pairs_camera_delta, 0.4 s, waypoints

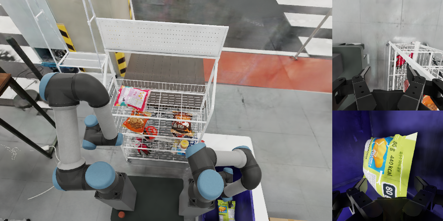R 523 794 1487, 0 100 0, 9 0 100, 85. L -438 193 1287, 0 47 88, 3 -88 47, 64. Camera 1943, 3 -57 -82

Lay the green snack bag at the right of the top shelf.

R: position x=+2 y=-5 z=-14 rotation rx=+0.2 ry=-1.0 rz=+0.8 grip=+1 | L: position x=+0 y=+0 z=+0 rotation rx=+0.2 ry=+0.0 rz=+0.3 grip=-1
